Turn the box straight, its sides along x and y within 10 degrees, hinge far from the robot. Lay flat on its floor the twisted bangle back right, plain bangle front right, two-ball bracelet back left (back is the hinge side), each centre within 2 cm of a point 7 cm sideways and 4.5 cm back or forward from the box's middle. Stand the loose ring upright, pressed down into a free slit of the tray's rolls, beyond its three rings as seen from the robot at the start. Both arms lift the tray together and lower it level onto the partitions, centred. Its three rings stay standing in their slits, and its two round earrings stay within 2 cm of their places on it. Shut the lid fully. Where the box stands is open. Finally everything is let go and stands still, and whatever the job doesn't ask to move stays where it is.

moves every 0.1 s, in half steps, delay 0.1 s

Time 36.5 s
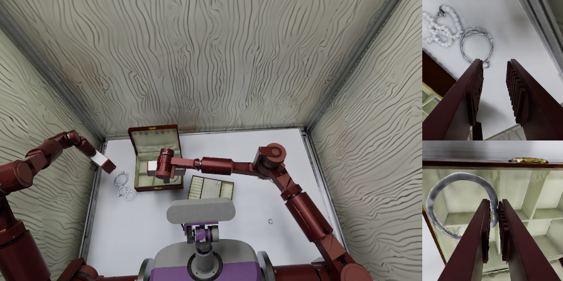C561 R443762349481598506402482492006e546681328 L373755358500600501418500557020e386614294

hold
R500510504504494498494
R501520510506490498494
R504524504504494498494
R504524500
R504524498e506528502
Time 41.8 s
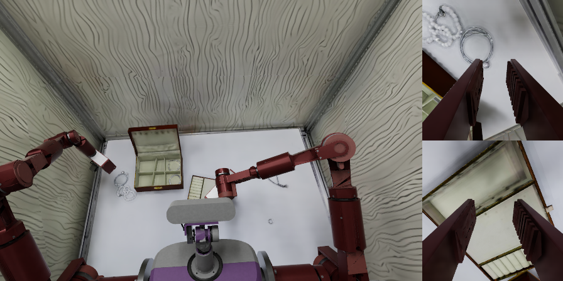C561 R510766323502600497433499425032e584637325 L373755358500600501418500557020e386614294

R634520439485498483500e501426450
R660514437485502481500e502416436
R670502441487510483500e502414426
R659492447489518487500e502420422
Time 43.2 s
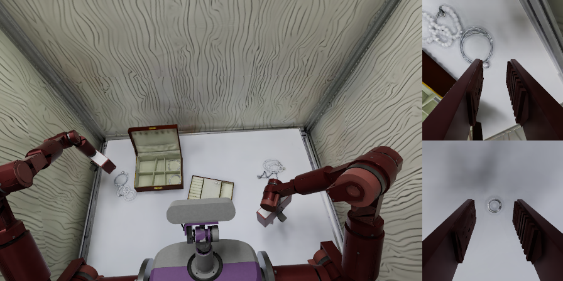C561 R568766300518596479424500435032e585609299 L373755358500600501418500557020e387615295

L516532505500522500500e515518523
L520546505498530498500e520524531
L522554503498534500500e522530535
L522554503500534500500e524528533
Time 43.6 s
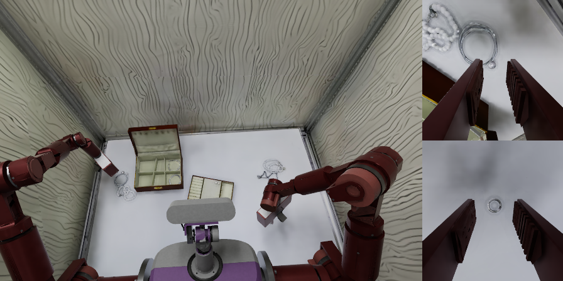C561 R568766300518596479424500435032e585609299 L376762359501600500430500572020e389618299

L520550501500530500500e522528529
L516542499500524500500e519522523
L510526499500514500500e511514515
L502510498e504506504
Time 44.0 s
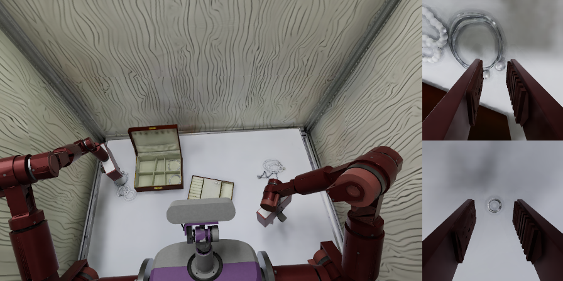C561 R568766300518596479424500435032e585609299 L380772359501600501447500585020e393623305

L500500500
hold
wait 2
L494508500
L486516501500496500500
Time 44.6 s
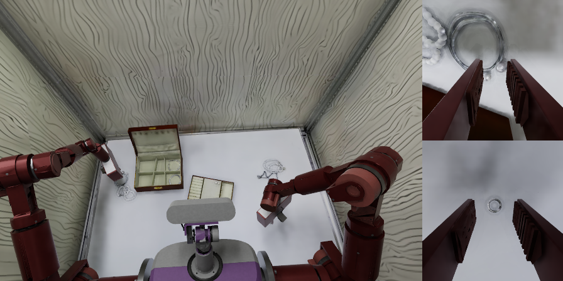C561 R568766300518596479424500435032e585609299 L380773359501600501448500585020e394624306

L484518501500494500500
L484518501500494500500
L488520499
L492520500500496500500
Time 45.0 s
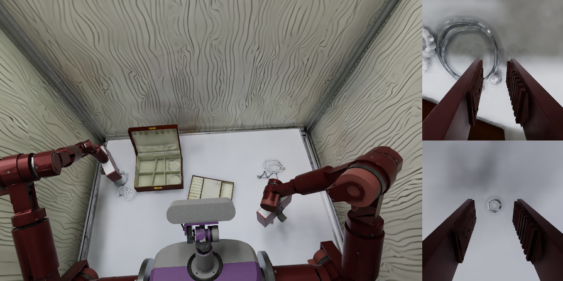C561 R568766300518596479424500435032e585609299 L377776359501600501445500583020e392626307

L496520500
L498520500
L500514500
L500510500
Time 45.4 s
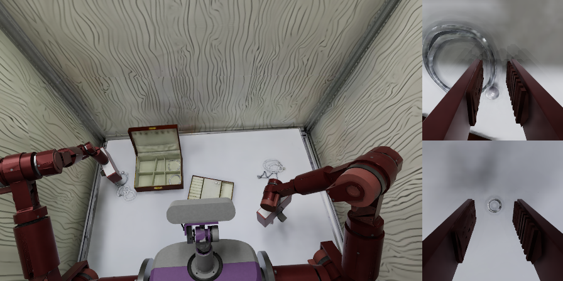C561 R568766300518596479424500435032e585609299 L375781359500600501443500582020e391629309

L500508500
L500506498
L500502500500500500480
L500500500500500500480
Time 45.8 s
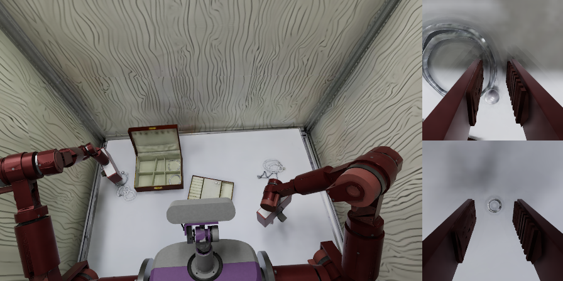C561 R568766300518596479424500435032e585609299 L375782359500600501443500582013e390630310

L500500500500500500493
L500500500500500500493
L500500500500500500493
L500488500
L500476500
L500472500
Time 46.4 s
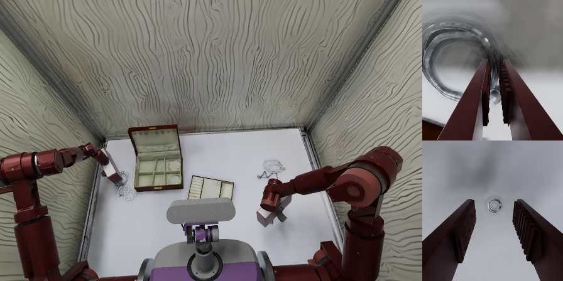C561 R568766300518596479424500435032e585609299 L376781359501600501443500582007e391629310

L500480502
L500480500
L498474500
L500470500
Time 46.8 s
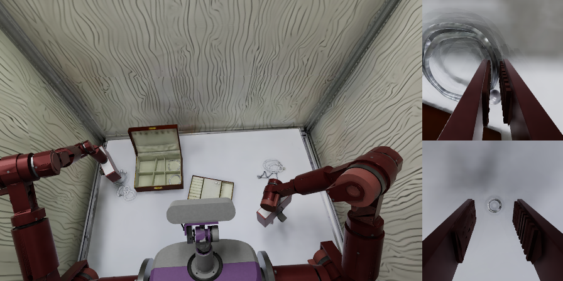C561 R568766300518596479424500435032e585609299 L376776359501600501443500582007e391626307

L500472500
L500472500
L500470500
L500482500
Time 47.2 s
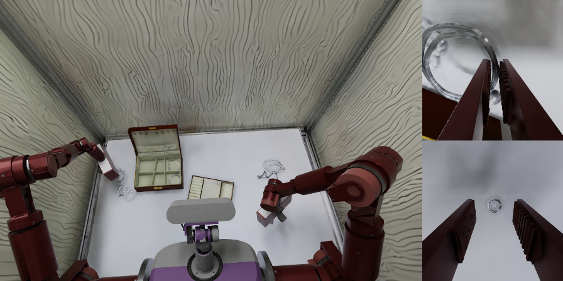C561 R568766300518596479424500435032e585609299 L376770359501600501443500582007e392623304

L500484500
L498476500
L498472500
L500476500
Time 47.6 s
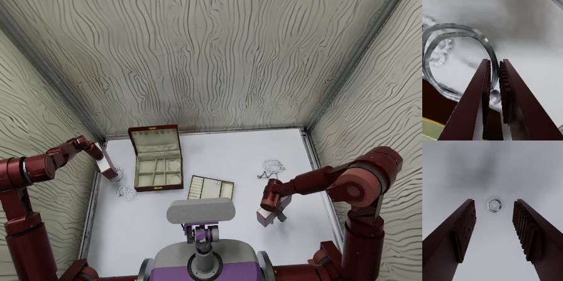C561 R568766300518596479424500435032e585609299 L376765359501600500443500583007e393620302

L500488500
hold
hold
hold
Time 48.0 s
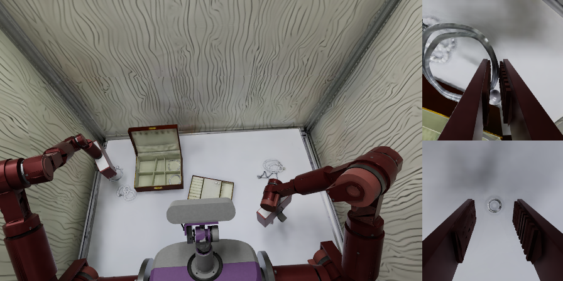C561 R568766300518596479424500435032e585609299 L376763359501600501444500583007e394619301

L502500502e504500502
L504500500500494500493e504500500
L508500500500488500493e504498498
L514498501500484500493e506498498
L518498501502480500493e508496496
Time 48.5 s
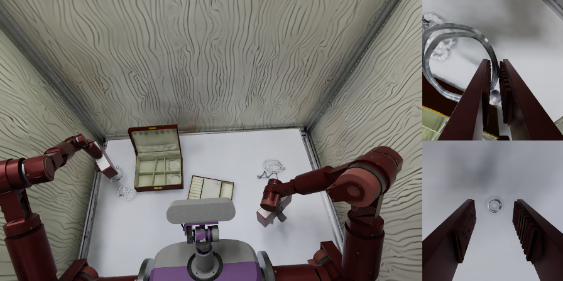C561 R568766300518596479424500435032e585609299 L376763359501600500438500578007e395619301

L520500501502478500493e510496497
L522498501502474500493e512496497
L526498501502468500493e514496497
L530498502502466500493e514496497
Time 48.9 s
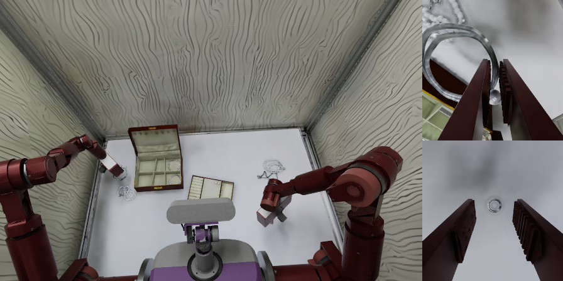C561 R568766300518596479424500435032e585609299 L381763359500600502423499564007e397618300

L532500500502464500493e514496497
L532500500502462498493e516494495
L532498500502462498493e516494495
L534498498502460498493e516494493
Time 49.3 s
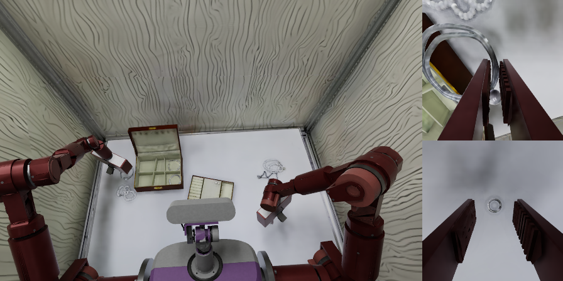C561 R568766300518596479424500435032e585609299 L388763359500600503408499539007e400617299

L534498498502458498493e518494493
L534498498502458498493e518494493
L536500496504458498493e516494493
L534500496504460498493e516494493
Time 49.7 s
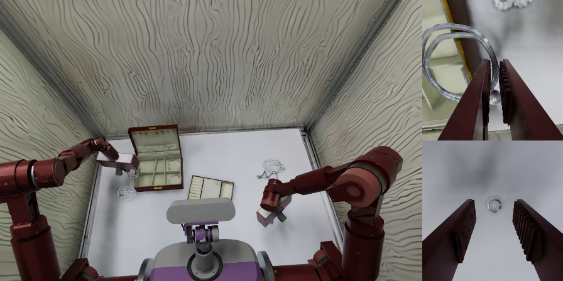C561 R568766300518596479424500435032e585609299 L395762358500600505400500506007e404615298

L532498496502462498493e516494493
L532500494502462498493e516496495
L530500494502464498493e516496493
L526500495502466498493e514496495
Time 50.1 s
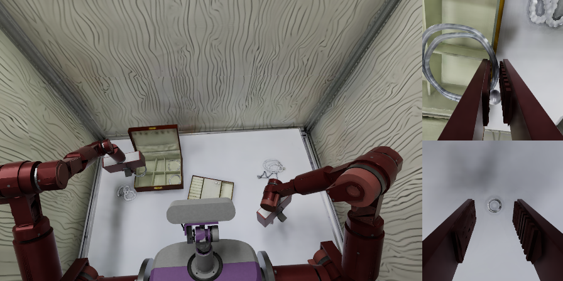C561 R568766300518596479424500435032e585609299 L403762357500600507403501475007e407614296

L524500495502468498493e512496495
L524500495502472498493e512496495
L520500495502476498493e510498495
L516500495500480498493e510498497
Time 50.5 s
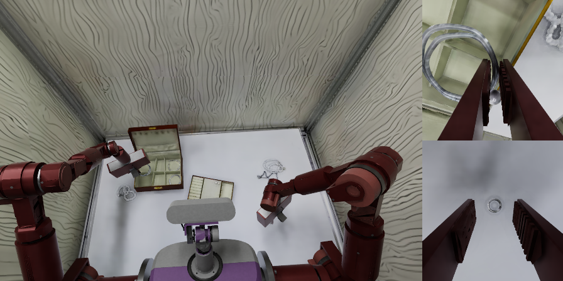C561 R568766300518596479424500435032e585609299 L408762356499600508412503453007e409613295

L512500497500484498493e508498498
L510500499500488500493e504498498
L506500498500494500493e502500498
Le502500498
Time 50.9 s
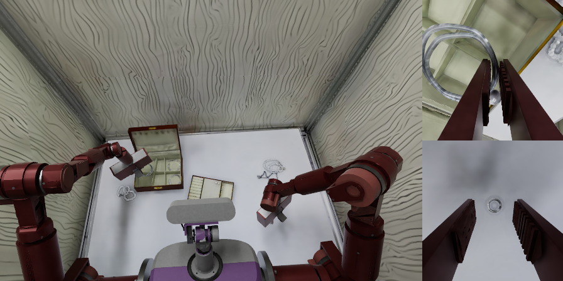C561 R568766300518596479424500435032e585609299 L410762355499600508418504443007e411613294

hold
hold
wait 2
L497502512
L495506522500498500493
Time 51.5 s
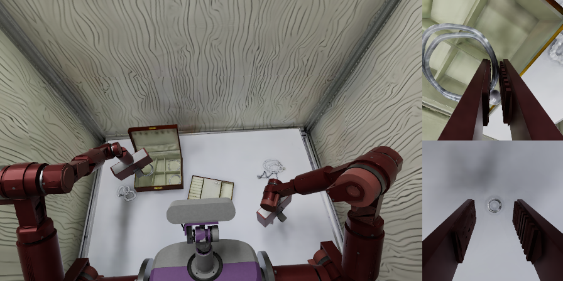C561 R568766300518596479424500435032e585609299 L411762356499600508418504443007e411613295

L495508522500496500493
L495510522
L495510524500496500493
L495508522
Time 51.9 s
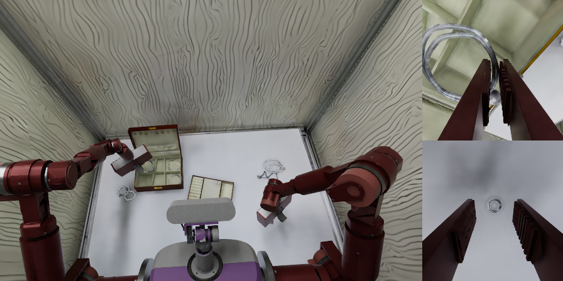C561 R568766300518596479424500435032e585609299 L410764361499600509419504442007e411616297

L495510522
L495512522500496500493
L495516514
L496520506
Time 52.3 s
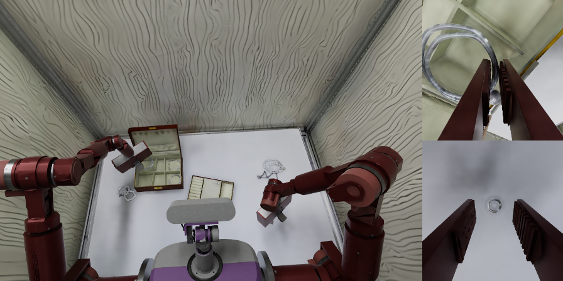C561 R568766300518596479424500435032e585609299 L409766366499600509420504440007e411619301

L496522502
L498524502
L500524502
L500524500
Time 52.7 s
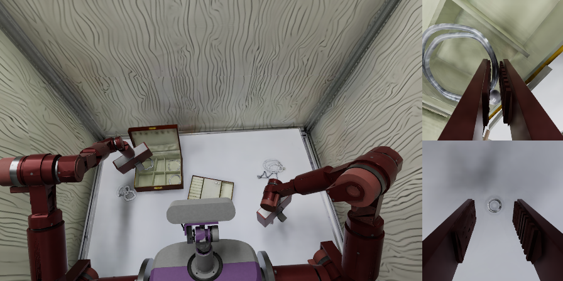C561 R568766300518596479424500435032e585609299 L408771366499600509420504440007e410622304

L498524500
L498524500
L500524500
L502524498
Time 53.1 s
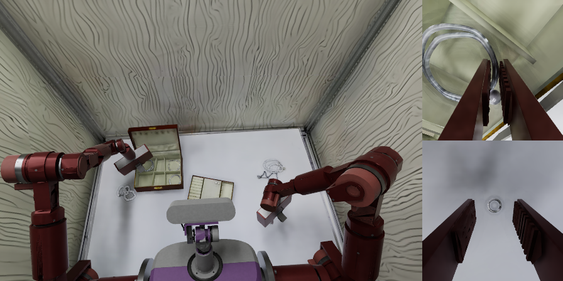C561 R568766300518596479424500435032e585609299 L407776366498600509420504439007e410625307

L500520498
L500516500
L500512500
L500512500
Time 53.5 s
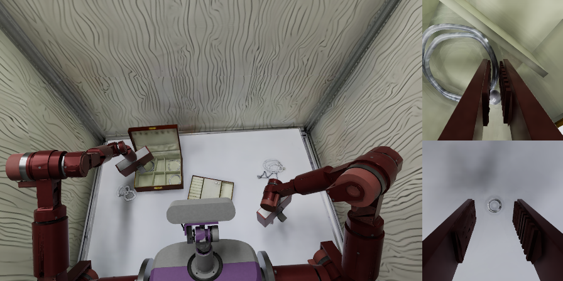C561 R568766300518596479424500435032e585609299 L407779366498600509420504439007e409627309

L500506500498500500514
L502502502498500500506
L502488500
L500478498
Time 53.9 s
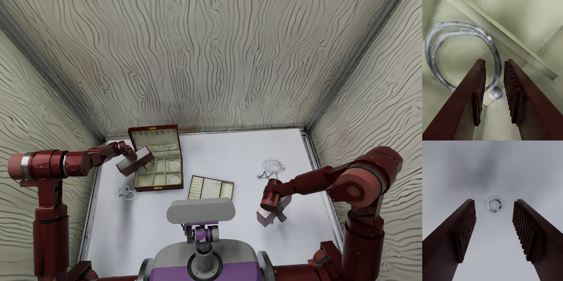C561 R568766300518596479424500435032e585609299 L408780366499600508420504440014e409628309

L504474504
L508474506
L508474508
L508474508
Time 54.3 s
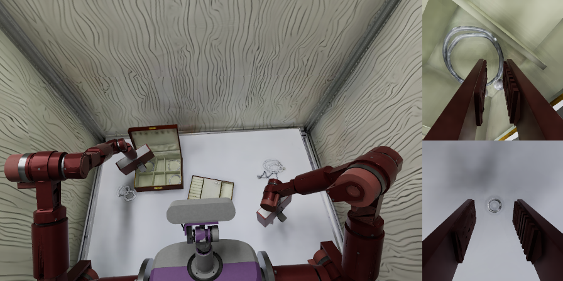C561 R568766300518596479424500435032e585609299 L409775367499600508420504440013e411625307

L508474508
L508478506
L504478500502500500506
L502476496500500500506
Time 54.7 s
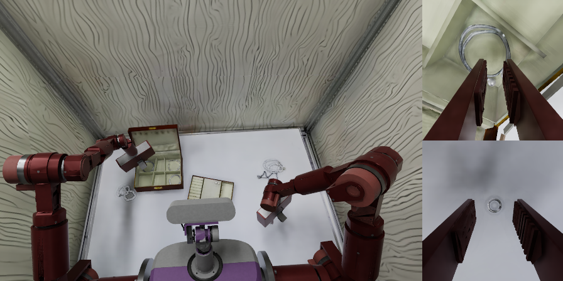C561 R568766300518596479424500435032e585609299 L411770368499600508420504440015e412623305

L502472496
L502472496
L500474494
L500486496
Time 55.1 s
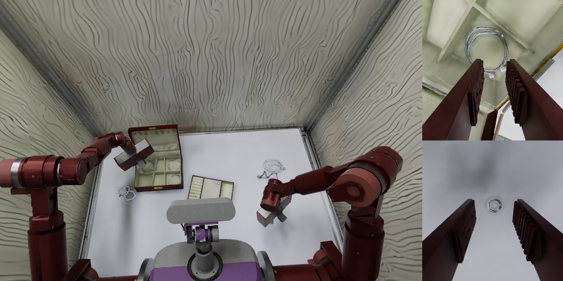C561 R568766300518596479424500435032e585609299 L411764367499600508420504440018e413620301

hold
hold
hold
R500512500
R498522500
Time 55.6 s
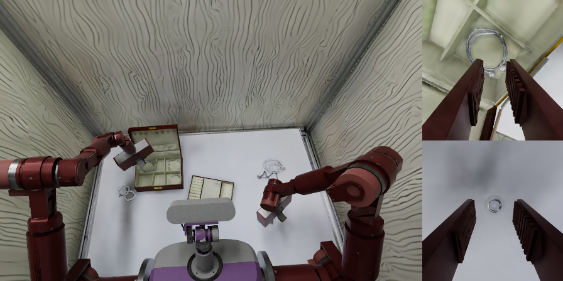C561 R568767300518596479424500435032e584609299 L411763367499600508420504440018e413619300

R500524498
R500522498
R500514500
R500514500
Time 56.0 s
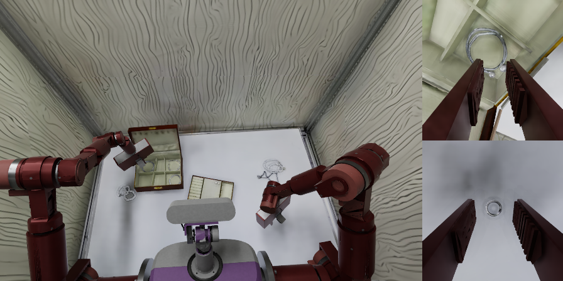C561 R568771300518596479424500435032e580612302 L411763367499600508420504440018e413619300

R500516500
R500514498
R500514500
R500514500e503512516
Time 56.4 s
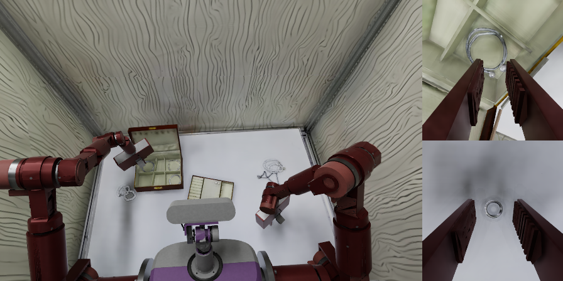C561 R568774300518596479424500435032e578614304 L411763367499600508420504440018e413619300

R500514500e507512516
R500510500
R500508498
R500510498
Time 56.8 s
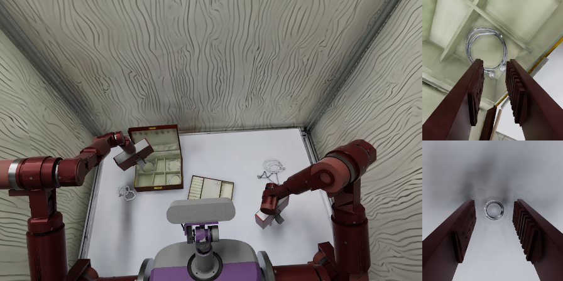C561 R568777300518596479424500435032e578616307 L411763367499600508420504440018e413619300

R500510500
R500508500
R500508500e511508511
R502504498e515506511
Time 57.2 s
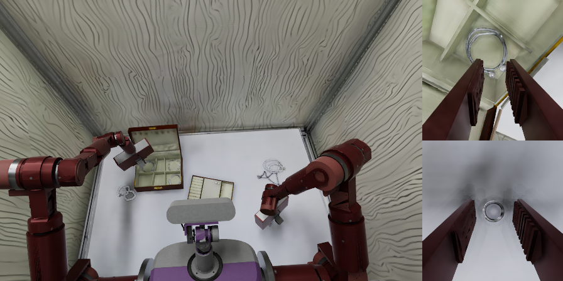C561 R568779300518596479424500436032e576617308 L411763367499600508420504440018e413619300

R500504498
R500504498
R502504498
R502506500
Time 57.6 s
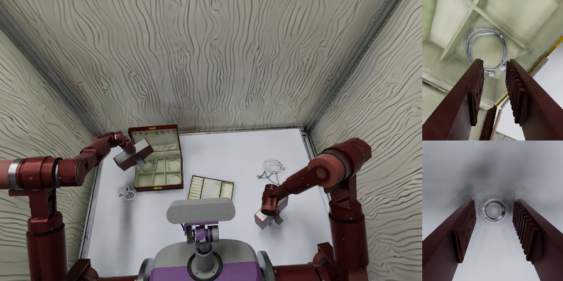C561 R568780300518596479424500436032e578618310 L411763367499600508420504440018e413619300

R502506498
R500504498e514506509
R500504498e518506509
hold
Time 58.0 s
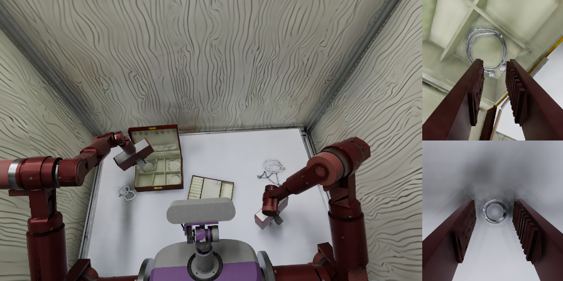C561 R568781300518596480423501436032e578619311 L411763367499600508420504440018e413619300

R502502500
R502504500
R500504498
R500504498
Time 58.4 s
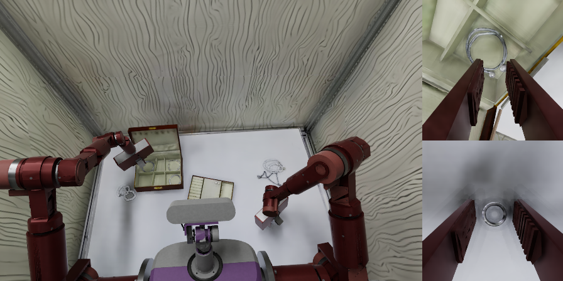C561 R568781300518596479424500436032e579620312 L411763367499600508420504440018e413619300

R502504498e512506507
R502504498e514508509
R500506498
R500500500
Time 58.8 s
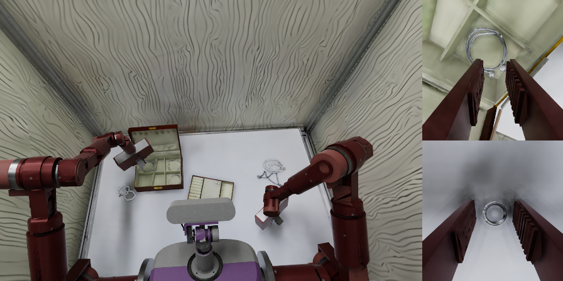C561 R568781300518596480424501436032e581620312 L411763367499600508420504440018e413619300

R500500500500500500500
R496498504
R498492502
Re504498498
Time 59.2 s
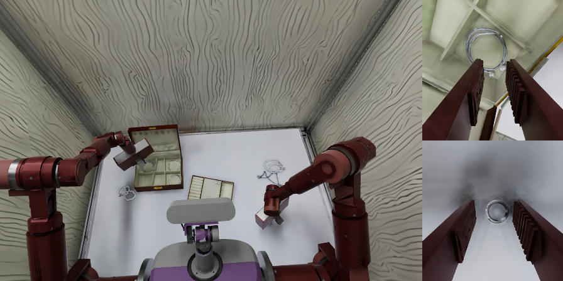C561 R568780300517596480423500436032e582619311 L411763367499600508420504440018e413619300

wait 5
R500502498
R500504496
R502504496
R502502496
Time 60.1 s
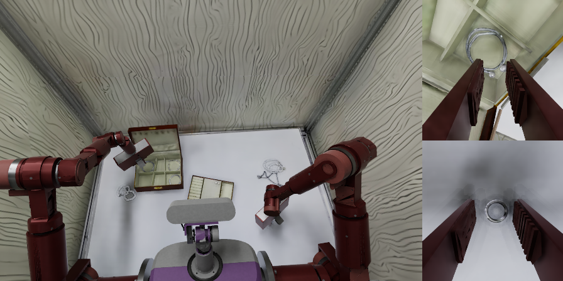C561 R568780300517596480423501436032e581619311 L411763367499600508420504440018e413619300

R502502496
R502502496
R502502496
R502504496
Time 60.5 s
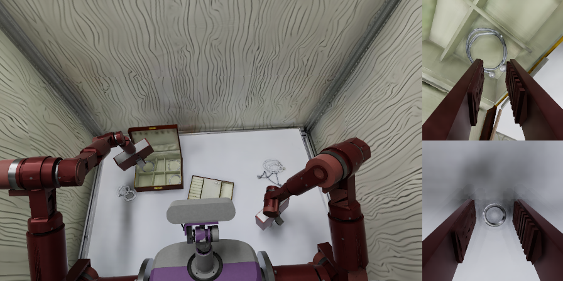C561 R568781299517596480423500436032e576618309 L411763367499600508420504440018e413619300

Re486500497
R502502498
R502502498
R500504496
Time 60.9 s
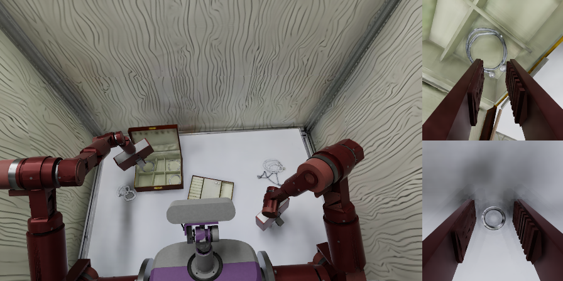C561 R569781299517596480423500436032e572618308 L411763367499600508420504440018e413619300

R500504498
hold
hold
hold
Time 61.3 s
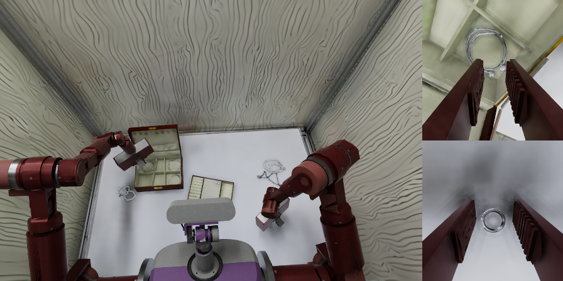C561 R569782298517596480423501436032e569618307 L411763367499600508420504440018e413619300

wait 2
R500502500500500500484
R500500500500500500484
R500500500500500500494
R500500500
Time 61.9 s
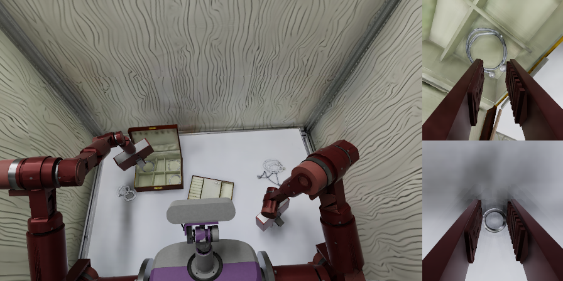C561 R569782298517596480423501436021e569618307 L411763367499600508420504440018e413619300

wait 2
R500488500500500500506
R500476500
R498472502
R496472502
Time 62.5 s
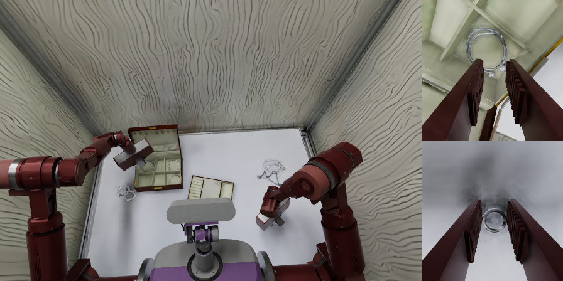C561 R569778299517597480423500436021e569615304 L411763367499600508420504440018e413619300

R496474504
R496474504
R496482502
R498492502
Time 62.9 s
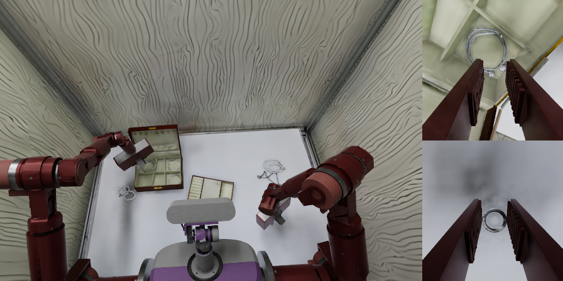C561 R568773299517597480423501436021e571611299 L411763367499600508420504440019e413619300

hold
hold
hold
R492504504500498504500e504502502
R467512516503490514500e513506511
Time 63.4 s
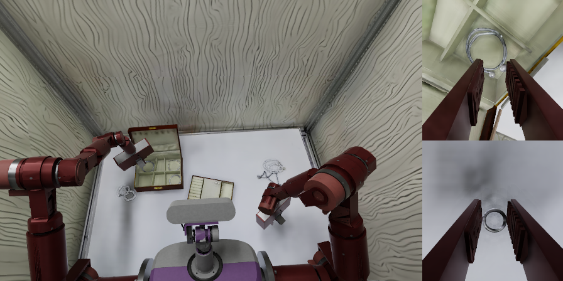C561 R568773299517597480423500436021e572611299 L411763367499600508420504440019e413619300

R436518530506482528500e529510522
R407520543510476541500e544516531
R383514554515472551500e556524537
R365502559519466559500e564530542
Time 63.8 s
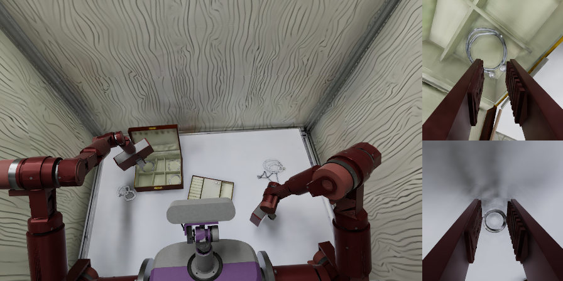C561 R552776306495599487436487424021e579614304 L411763367499600508420504440019e413619300

R354484560522466563500e570536542
R356464560526468564500e572540540
R365444559530470564500e574542536
R379428551531474562500e572544532
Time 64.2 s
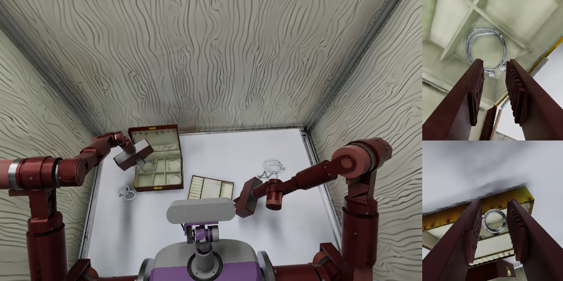C561 R520771320451587498468480407021e593621313 L411763367499600508420504440019e413619300

R401420549529482558500e567544526
R426420540529484550500e559540521
R446426533526488540500e549534515
R467442524520492529500e535526510
